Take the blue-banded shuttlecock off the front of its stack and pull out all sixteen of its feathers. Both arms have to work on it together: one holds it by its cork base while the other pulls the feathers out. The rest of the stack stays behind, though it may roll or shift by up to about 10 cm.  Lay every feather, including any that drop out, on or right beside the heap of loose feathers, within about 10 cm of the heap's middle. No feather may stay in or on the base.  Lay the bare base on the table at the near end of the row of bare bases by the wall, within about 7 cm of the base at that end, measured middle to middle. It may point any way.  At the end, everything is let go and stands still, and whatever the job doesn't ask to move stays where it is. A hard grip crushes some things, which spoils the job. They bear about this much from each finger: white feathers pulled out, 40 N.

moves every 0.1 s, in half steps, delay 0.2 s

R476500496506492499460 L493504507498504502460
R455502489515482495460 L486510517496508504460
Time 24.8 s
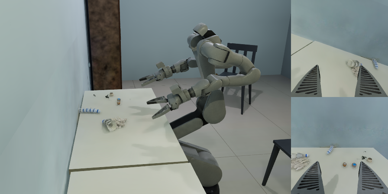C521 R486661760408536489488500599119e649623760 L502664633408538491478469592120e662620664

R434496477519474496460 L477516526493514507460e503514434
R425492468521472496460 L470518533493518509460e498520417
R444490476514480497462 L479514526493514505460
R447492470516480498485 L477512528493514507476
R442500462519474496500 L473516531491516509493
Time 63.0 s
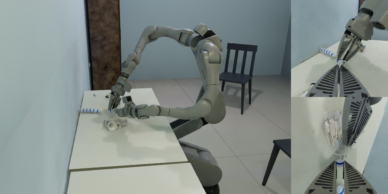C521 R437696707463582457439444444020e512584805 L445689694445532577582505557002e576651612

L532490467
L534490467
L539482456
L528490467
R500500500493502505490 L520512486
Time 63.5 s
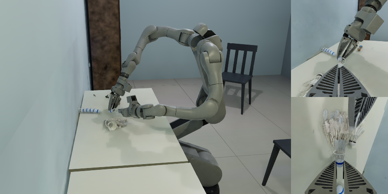C521 R436696707463582457439444444020e513584806 L453685684445531577582505557002e585649607

R500500500485504512490 L513524491
R506506505478508516490 L509532493
R510510505476508516490 L504534496
R510510505485506509490 L504522500
R509512507487504507490 L502518500
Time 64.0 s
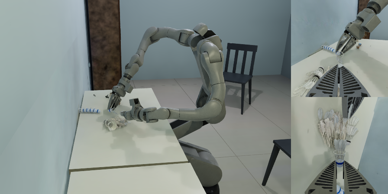C521 R435694706453571448445430455020e517588811 L457690680445532577582505557002e589648606

R506506503485504510490 L502520502
R510510505485504509490 L500520502
R512510501489504505490 L498512500
R510508501491504505490 L498508500
R508508501489502507490 L498508502
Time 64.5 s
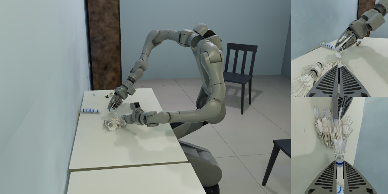C521 R435694707446562443449422464020e522593815 L457695680445532577582504557002e588649607

R508508503487504507490 L498508502
R510510505487504505490 L498508500
R508508503491502505490 L498506500
R506506503489504509490 L498502500500500500518
R506506501483506512490 L498496500500500500518
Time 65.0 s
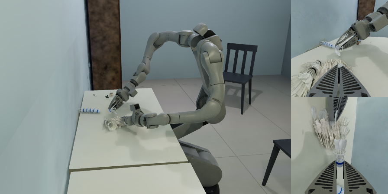C521 R436695707440552439453415474020e525599816 L458698680445532577582504557002e588649608

R506510505489504507490e518534504 L498496500500500500512
R506510503e514518505 L498498498
R506506503
R506506501
R504502498
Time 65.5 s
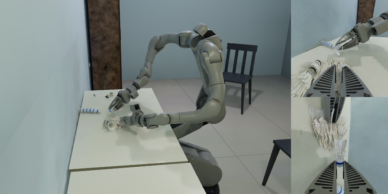C521 R436695707436544437458411482020e528603817 L458698680445532577582504557019e588649608

R504502496
hold
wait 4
L485474512511498495500
L471450523519494488500
L474454521517494488500
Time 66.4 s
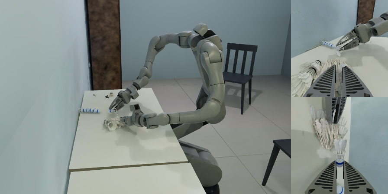C521 R436695707436544437457411482020e528604817 L457697681445531577582503557020e587650608

L468474533518494486500
L457488548522492484500
L463492542517494488500
L468500537509496495500
L466508541
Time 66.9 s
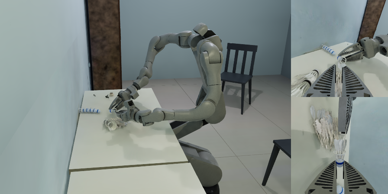C521 R436695707436544437457411482020e528604817 L449690688444525579578485560020e581652612

L474510534
L480504520
L491502509
L496502504
L500502500500500500486
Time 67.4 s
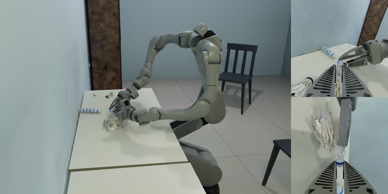C521 R436695707436544437457411482020e528604817 L443691696444524579577482561020e575653617

L500502500500500500486
L502500496500500500496
L507498495
L518494484
L525492472
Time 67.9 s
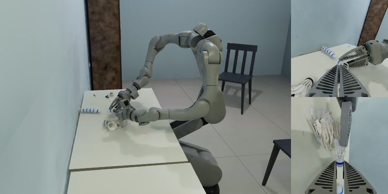C521 R436695707436544437457411482020e528604817 L443691695443524579577482561003e576653616

L539490458
L546490446
L552490443
L550492449
L535498469
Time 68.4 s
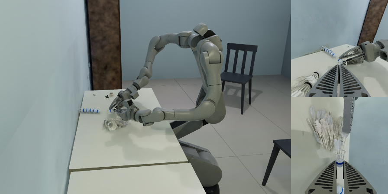C521 R436695707436544436457411482020e528604817 L450687685443523579578483561002e583652612

R500498502496502504490 L523514488
R500498502491502505490 L519526496498500498500
R500500502489504507490 L512532497
R500500500489504507490 L508534501
R504502498493502505490 L506524505
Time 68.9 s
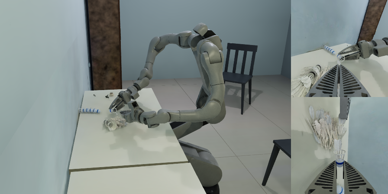C521 R436695707434539436460409487020e529605817 L457689679443524579577483561002e589651609

R502502498496500504490 L505520507500500498500
R500498498493500505490 L505522507
R500496496493502505490 L504522504
R502500496496502504490 L504516502
R500500498496502504490 L502514504498502498500
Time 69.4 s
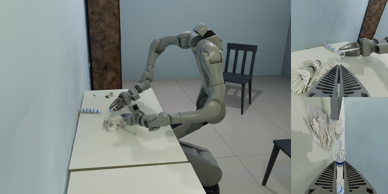C521 R436695707431532435464407493020e530609817 L458694680444525579577482561002e589651610

R498500500494502503490 L501514506
R500500500493502505490 L502514504
R502500498494500503490 L504514502
R502500498494500503490 L502508502498500500518
R500496496491502507490 L502504502498500500518
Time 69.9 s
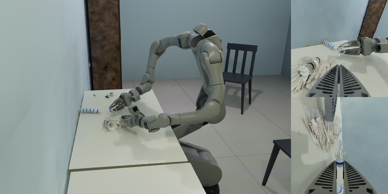C521 R436695708429527435467406497020e530611816 L458696681444526579577482561002e588651611

R502498496493502505490 L502502502500500500511
R504504496 L502504502
L502504502
R498496498
R498496498
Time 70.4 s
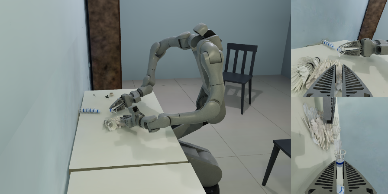C521 R437695708428523435469405501020e531614815 L458697681444526579578482561019e588651611

R498496498
R498496498
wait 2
L491490505511496491500
L485480510524492480500
L478476516531490477500
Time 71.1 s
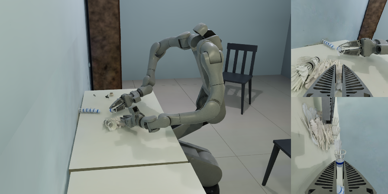C521 R437694707428522435469405501020e530614815 L458697682444525579577481561019e588652611

L474478517531492477500
L472482521531492477500
L472484521531492477500
L473490525531490477500
L471492525531490477500
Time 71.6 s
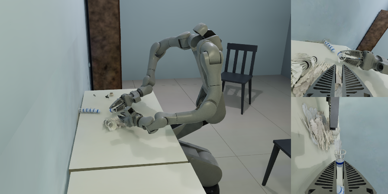C521 R437694707428522435469405501020e530614815 L453694686443517580566452557019e584654616

L468496533520494486500
L462498538506498497500
L468496533
L476494518
L487494507
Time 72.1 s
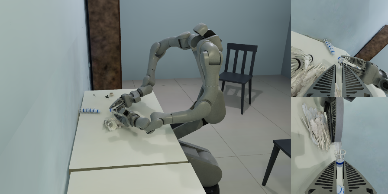C521 R437694707428522435469405501020e530614815 L447694694441512580556436552019e579657622

L494494501
L498496498500500500486
L500496498500500500486
L502496496502500500496
L505498492
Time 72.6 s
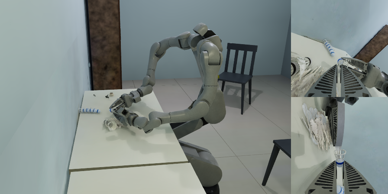C521 R437694707428522435470405501020e531614815 L444693696441512580557436552002e577657623

L516494480
Re508506503 L525492468
Re510506503 L539492454
R506510505 L548494449
R506508501 L534496465
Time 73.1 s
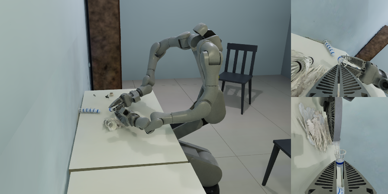C521 R436693707428521434470405502020e531614815 L448692691440511579557436552002e580656621

R504504500 L531496473
L531492469
L534494465
L522496478
L513502487487504509500
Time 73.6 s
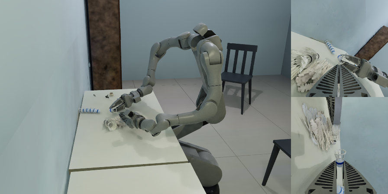C521 R437694707428522434470405501020e531615815 L456691681440511579557436552002e587655617

L509506491476506518500
L505512494471508523500
L500514498472508521500
L498508500482504514500
L498504500485504512500
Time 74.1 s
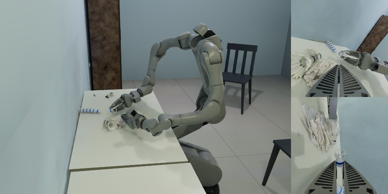C521 R437694707428522434470405501020e532615815 L458694679442517579565452558002e590653614

L498508502482504514500
L496508500480504514500
L496508502480506514500
L496508502478506516500
L496504500485504512500
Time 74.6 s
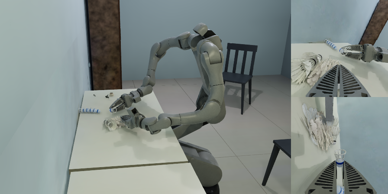C521 R437694707428522434470405501020e532615815 L457696680442523578572470562002e589653612

R498500500 L498498500495502506518
L498498500500500502518
L500498500500500500511
hold
hold
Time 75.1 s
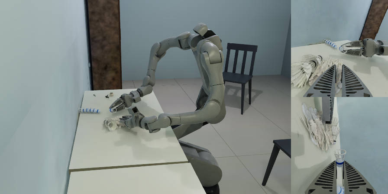C521 R436694707428522434470405501020e531615815 L457697680443526578575480563018e589652611

hold
hold
hold
hold
R498490500507504489490 L502476496
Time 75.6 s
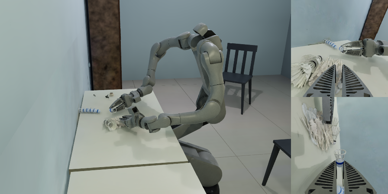C521 R436694707428522434470405501020e531614815 L457697680443526578575480563019e589652611

R496480502514508479490 L503454494
R487466505514510481490 L512440481
R481470508512510483490 L521440474
R481476508512508483490 L527440471
R486478503507504491490 L520464484
R477478506511506487490 L520474484
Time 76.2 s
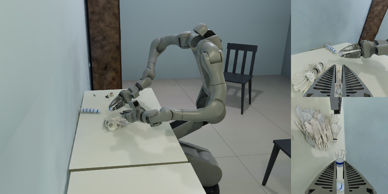C521 R435692708429541442454411494020e530607817 L459685676442526577575480563019e593650608

R473486509516512478490 L525470474
R461476506519512476490 L518478482
R465484504521510474490 L510496497
R463488506521510474490 L504500502
R459492508521512474490e445474448
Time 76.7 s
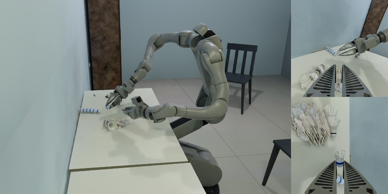C521 R430690710435561455438423487020e523600814 L463678671442526577575480563019e597647605

R461498508521512474490e444480440
R467508509521512474490
R469512507521512472490
R466508502519512474490
R468512503519512474490
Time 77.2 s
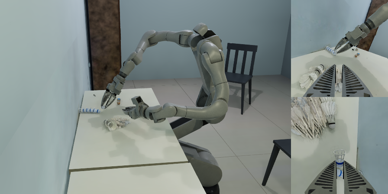C521 R422692713449582474419444482020e510594800 L463678671443526578575480563019e598647605

R472516503521512474490
R476520498521510474490
R485522492519508476490
R493518493512504483490
R497518494509504487490
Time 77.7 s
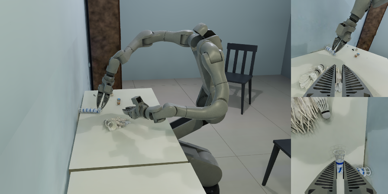C521 R415696716469595494406469485020e500592776 L463678671443526578575480563019e598647605

R498520500509504487490
R498520496509504489490 Le501494492
R500516496507502491490 Le501492492
R502516496504500496490
R502516498
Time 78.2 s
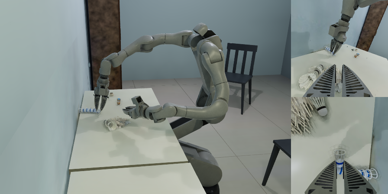C521 R414700716482598503402482488020e500598757 L463678671443526578575480562019e598647605

R500516502
R498514504
R498508504
R498504502
hold
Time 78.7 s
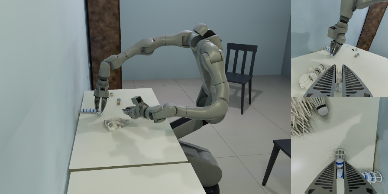C521 R415703715482598504402483488020e501601753 L463678671443526578575480563019e598646604

R496502504
R496502504
hold
hold
hold
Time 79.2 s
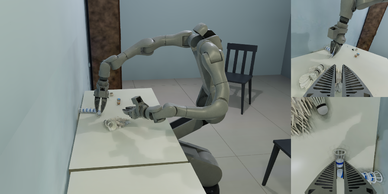C521 R414703715482598504402483487020e501601753 L463678671443526578575480563019e597646604

R500500500500498500514
R500500500500500500514
R504478498500500500513
R508458499
R510420499
R512396499
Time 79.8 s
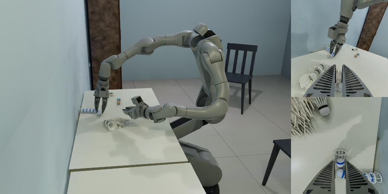C521 R415702715482598505402483486031e501599754 L463678671443526578575480563019e597646604

R506426501
R500466500
R504492496
R506496497
R502498498
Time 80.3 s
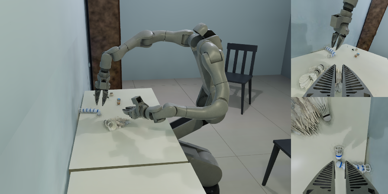C521 R417688715481598505403482486032e498589760 L463678671443526578575480563019e597646604

hold
hold
hold
hold
hold
